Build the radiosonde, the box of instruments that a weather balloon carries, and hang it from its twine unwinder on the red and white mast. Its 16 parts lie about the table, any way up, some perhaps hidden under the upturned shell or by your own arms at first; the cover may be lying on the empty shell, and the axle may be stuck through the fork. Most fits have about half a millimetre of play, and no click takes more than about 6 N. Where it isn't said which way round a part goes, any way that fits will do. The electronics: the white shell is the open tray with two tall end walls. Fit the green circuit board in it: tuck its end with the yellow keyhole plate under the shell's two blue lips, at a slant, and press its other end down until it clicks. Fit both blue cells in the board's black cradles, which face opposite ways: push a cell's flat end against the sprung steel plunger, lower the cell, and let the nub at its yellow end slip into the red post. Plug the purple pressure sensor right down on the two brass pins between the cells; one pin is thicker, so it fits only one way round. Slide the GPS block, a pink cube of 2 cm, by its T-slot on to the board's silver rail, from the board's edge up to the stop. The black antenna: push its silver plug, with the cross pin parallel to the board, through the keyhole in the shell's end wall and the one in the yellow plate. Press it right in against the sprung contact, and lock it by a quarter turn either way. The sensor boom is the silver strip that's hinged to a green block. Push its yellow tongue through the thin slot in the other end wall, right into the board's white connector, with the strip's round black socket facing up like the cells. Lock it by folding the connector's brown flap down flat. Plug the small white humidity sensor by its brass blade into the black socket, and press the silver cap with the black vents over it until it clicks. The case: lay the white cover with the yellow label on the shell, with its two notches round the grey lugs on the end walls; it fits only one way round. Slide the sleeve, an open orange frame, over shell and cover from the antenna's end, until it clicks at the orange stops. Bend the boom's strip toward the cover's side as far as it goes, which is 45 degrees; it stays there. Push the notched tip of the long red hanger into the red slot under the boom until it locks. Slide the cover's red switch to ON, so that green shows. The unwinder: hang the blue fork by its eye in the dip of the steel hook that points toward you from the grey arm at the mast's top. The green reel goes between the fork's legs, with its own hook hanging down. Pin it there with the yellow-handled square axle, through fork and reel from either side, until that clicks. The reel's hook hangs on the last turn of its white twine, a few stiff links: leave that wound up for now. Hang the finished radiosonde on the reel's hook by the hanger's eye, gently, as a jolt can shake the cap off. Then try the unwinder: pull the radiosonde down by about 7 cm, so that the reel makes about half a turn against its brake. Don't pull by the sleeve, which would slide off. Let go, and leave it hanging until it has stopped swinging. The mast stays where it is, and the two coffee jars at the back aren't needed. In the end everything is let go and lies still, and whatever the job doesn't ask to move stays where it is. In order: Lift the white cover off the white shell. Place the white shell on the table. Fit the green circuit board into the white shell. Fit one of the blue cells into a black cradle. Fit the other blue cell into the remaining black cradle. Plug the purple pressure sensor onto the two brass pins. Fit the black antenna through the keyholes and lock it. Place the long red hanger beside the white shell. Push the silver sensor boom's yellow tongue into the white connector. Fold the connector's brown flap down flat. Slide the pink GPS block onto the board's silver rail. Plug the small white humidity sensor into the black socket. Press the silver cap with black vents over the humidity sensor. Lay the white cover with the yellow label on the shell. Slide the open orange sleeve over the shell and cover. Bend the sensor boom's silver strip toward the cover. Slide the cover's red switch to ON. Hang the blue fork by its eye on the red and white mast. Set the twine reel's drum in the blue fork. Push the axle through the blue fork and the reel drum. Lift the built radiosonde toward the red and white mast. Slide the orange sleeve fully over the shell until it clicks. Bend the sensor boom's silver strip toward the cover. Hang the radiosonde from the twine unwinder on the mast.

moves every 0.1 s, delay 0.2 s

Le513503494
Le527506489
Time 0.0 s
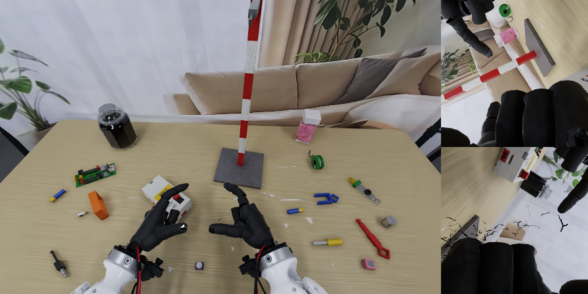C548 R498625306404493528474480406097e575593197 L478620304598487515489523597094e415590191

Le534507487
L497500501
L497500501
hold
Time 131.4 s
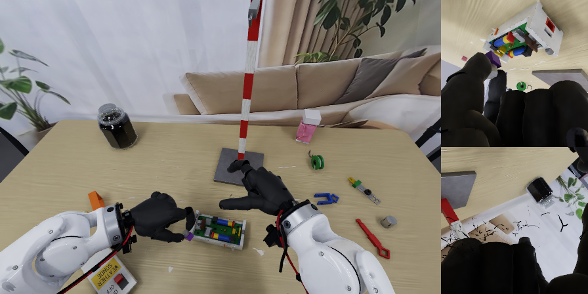C548 R506603311406529518481499402070e554595190 L477625294564564458556500583012e394581212

L496515487512508511493
L496515486512508511493
L496515486511508511493
L496516486511507512493
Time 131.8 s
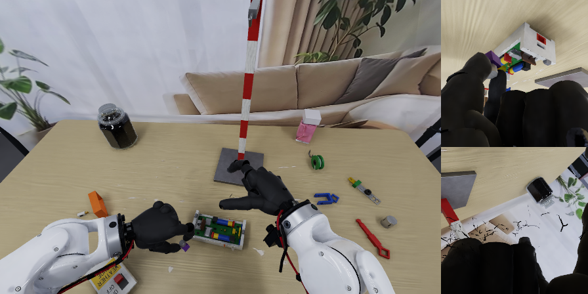C548 R506603311406529517481499402070e554595190 L475631290547581465565495576012e392579210

L495516487512507512493
L496516485512508511493
L498517489507505507493
L500517493503503503493
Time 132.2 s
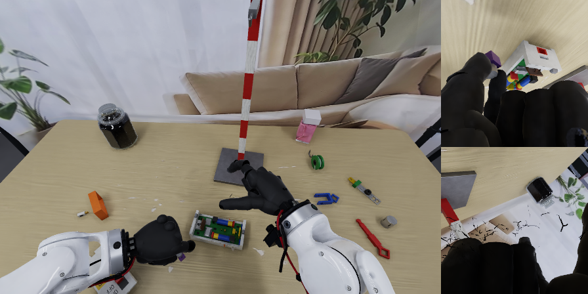C548 R506603311406529517481499402070e554595190 L473637286531592476572494569012e390577208

L500515497
L500512498501501501493
L500509499
L500506499
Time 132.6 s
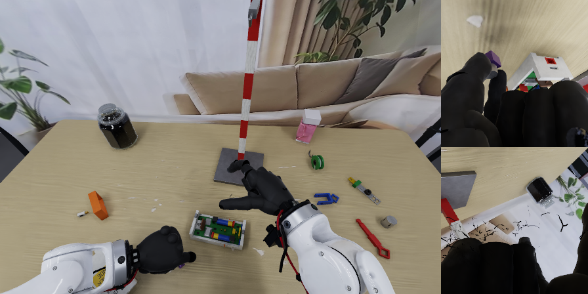C548 R506603311406529517481499402070e554595190 L472644283523596481576495565012e390577207

L501506500
L501507500
L501507500
L500507500
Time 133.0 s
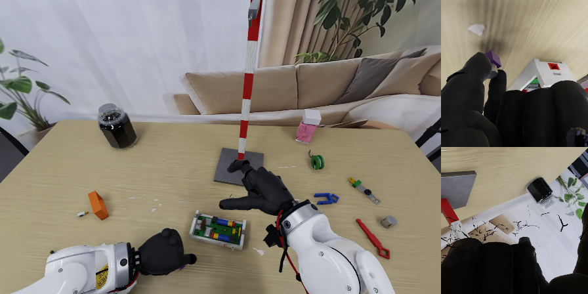C548 R506603311406529517481499402070e554595190 L472647283522596482576495564012e390577207

L500504500
hold
hold
hold
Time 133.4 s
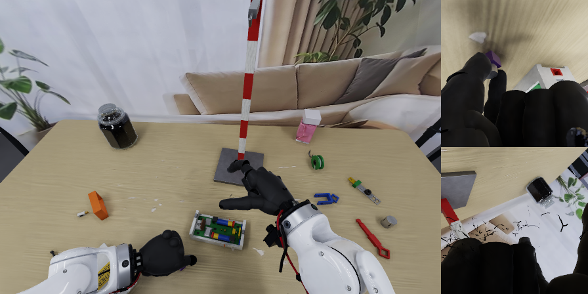C548 R506603311406529517481499402070e555595190 L472649283522596482576495564012e391578208

R499497501501500500500e505500502
R494490503503499502500e518501507
R489483504505498503500e534500514
R487483502505497503500e548497521
R488490499503496502500e556492525
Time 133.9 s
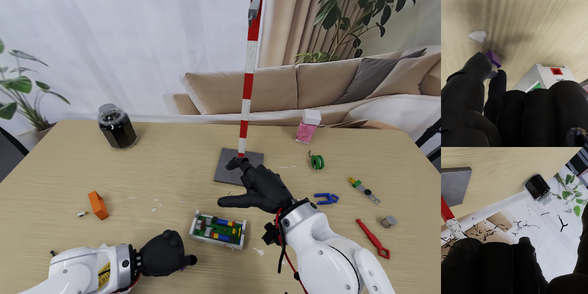C548 R505601312405527518482500402070e557595191 L472649283522596482576495564012e391578208

R494500497500497500500e558485527
R503510496498500497500e555480526
R510517496497501494500e549477523
R513518497497502494500e537479518
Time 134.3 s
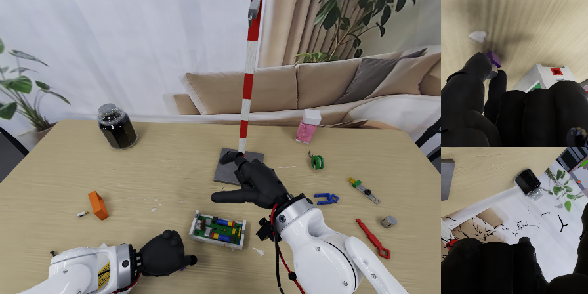C548 R501597312404523516484502401070e580591201 L472649283522596482576495564012e391578208

R510512498498502496500e523486511
R504506498e509494504
hold
hold
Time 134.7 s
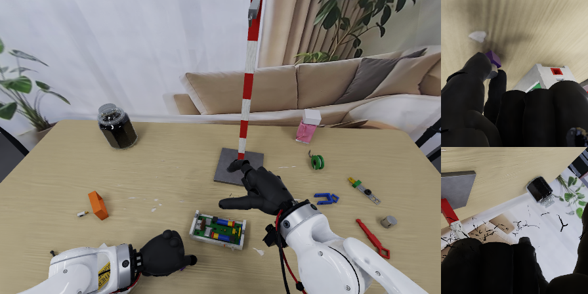C548 R505603311406529518481499402070e594585207 L472649283522596482576495564012e391578208

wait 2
Re510492510
Re519485519
Re522481524
Re521479526
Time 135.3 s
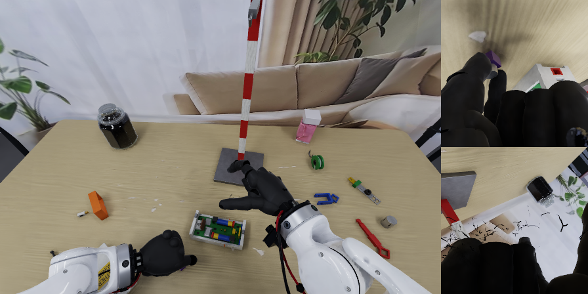C548 R506603311406529518481499402070e596583209 L472649283522596482576495564012e391578208

Re521476528
R504502501e517479522
R505503501
R505503501
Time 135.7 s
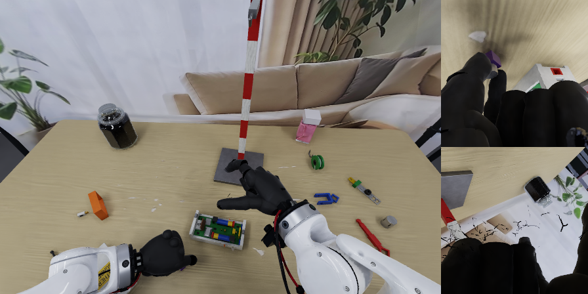C548 R504602311406529517482500402070e602577217 L472649283522596482576495564012e391578208

R504502501
R503501501
R502501501
hold
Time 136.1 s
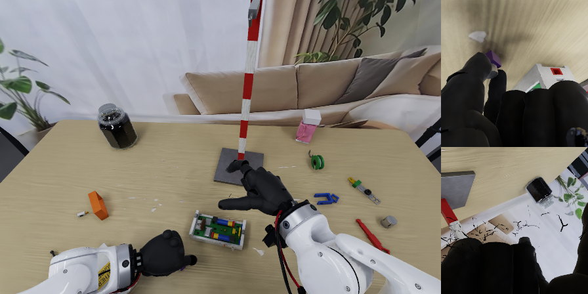C548 R505603311406529518481499402070e604575219 L472649283522596482576495564012e391578208

hold
R498504497507498496460 L500500500500500501514
R494507494514496492460 L500500500500500501510
R491512492515495492477 L501500500500500500512
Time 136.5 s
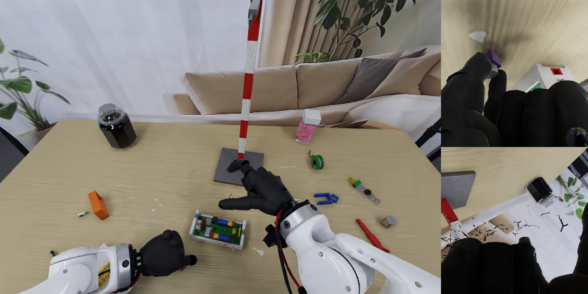C548 R505602311406530518482502402059e604574220 L472649283522596482576495564012e391578208

R490511492516495492500 L500500500500500500507
R490512492516494492500 L499499501
R490512492515493493500 L498499502
R491512493515493493500 L498496502
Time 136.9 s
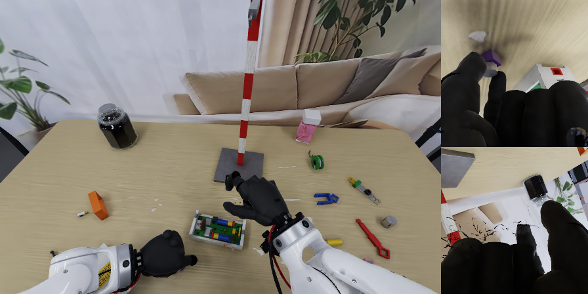C548 R502606308409537520490527404025e603575221 L472649283522596482576495564019e391578208

R491511493516493493500 L497493502
R491511493516492493500 L497489502
R492511493515492493500 L497488502
R492511494515492493500 L497487501
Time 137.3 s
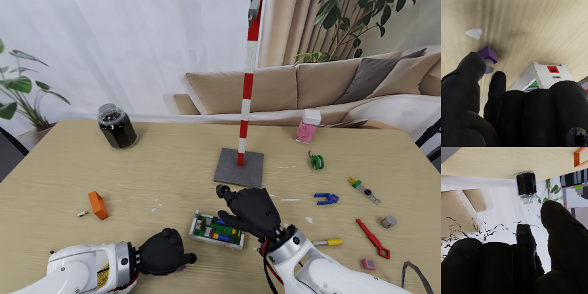C548 R498609305411542520504549413025e601577222 L471647284522596482576495564019e390577208

R491510494515491493500 L497488501
R492510494514490493500 L495487501500499500500
R492510494514489493500 L494486501500498499500
R492510494514489493500 L491486503501496499500
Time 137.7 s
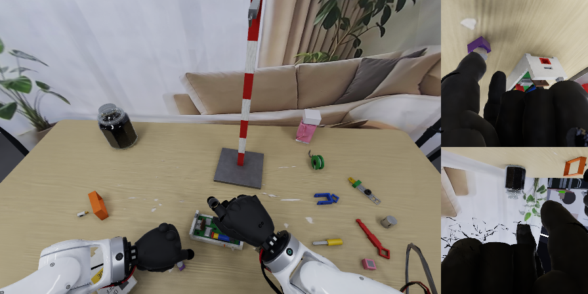C548 R495613303413546519518565426025e599578225 L470643285522596482576495564019e389576208

R492510495513489493500 L488487504501494499500
R493510495513489492500 L487488503501494499500
R492509495513488492500 L488488502500494498500
R492509495513487492500 L488487503500494498500
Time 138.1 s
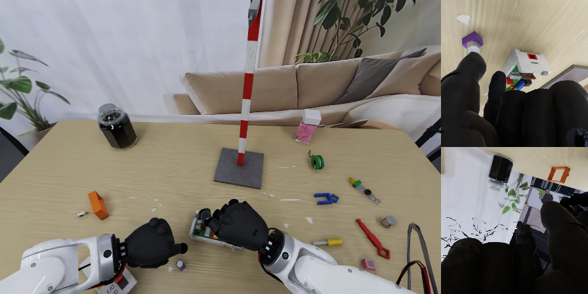C548 R492617300416552515538576447025e597578230 L467636286525596485572492569019e385572206

R492508495512487492500 L487487503501494499500
R492508495511487492500 L487487503501494499500
R492508495511487492500 L488488503500494499500
R492508496511487492500 L488488503500494499500
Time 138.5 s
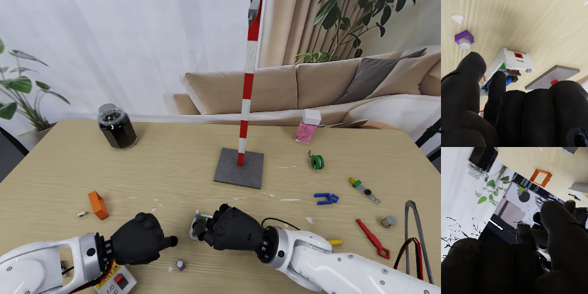C548 R488620297420560509555578471025e595577236 L462631288529595488565490575019e382567203

R492508495510487491500 L488487503501494498500
R491508495510486490500 L488488503501494498500
R491507495509486490500 L488488503500494499500
R491507495509486490500 L488487503500494499500
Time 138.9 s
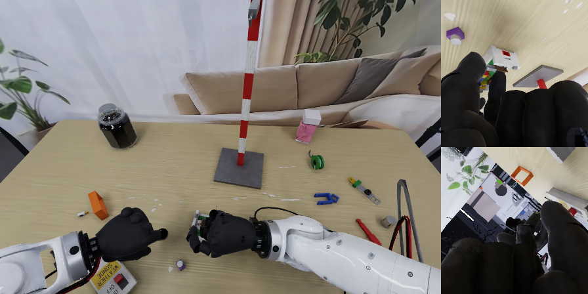C548 R485624294427568505568573494025e592575243 L457626290532594492558487580019e380562201

R492507494508486489500 L488487503501494498500
R491507494507486488500 L488488502501494498500
R491507495507486488500 L488488502500494499500
R490507495507487488500 L488487503500494499500
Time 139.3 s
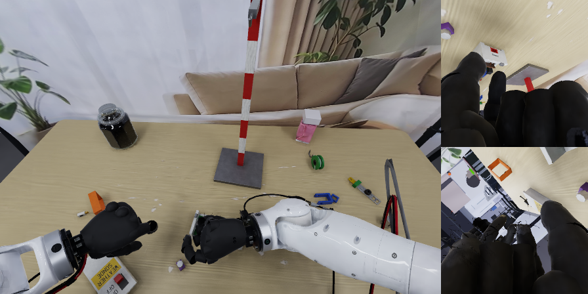C548 R482628291439579500578561517025e589572250 L453621291535594496550485585019e377557198

R491508494507487487500 L488487503501494498500
R491508494506487486500 L488488503501494498500
R490507494505488486500 L488488503500494499500
R490507494505489485500 L488487503500494499500
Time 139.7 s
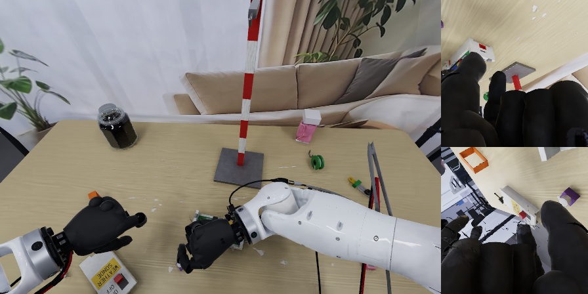C548 R478631289455589497582543538025e584568258 L448615293538593500542483589019e376553196

R490508494505489484500 L488487503501494498500
R493504497503493491500 L493493502500496499500
R494503497502495492500 L494494501500496499500
R497507496502495489500 L494492502500496499500
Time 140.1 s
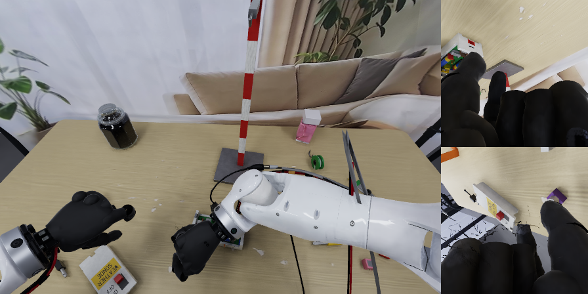C548 R475634286474596497582524553025e577564265 L443611294539592504535481592019e376551192

R493504496502494490500 L493492502500496499500
R496503498501496494500 L496495501
R497503499501497495500 L496496500500498499500
R498504498501497493500 L496496501500497499500
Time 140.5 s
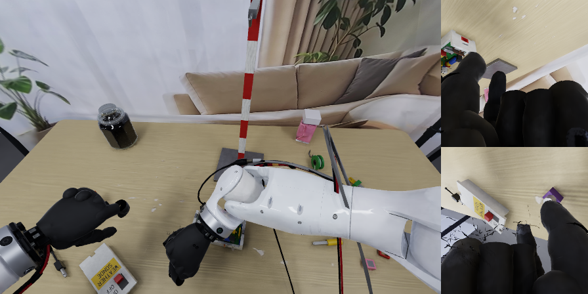C548 R473636285486599498580512559025e571562269 L441608295540592506530481593019e377551190

R496503497502496493500 L495495501
R496503498502496493500 L496494501500498499500
R496504498501497493500 L496495501500497499500
R497502499501499496500 L498498500
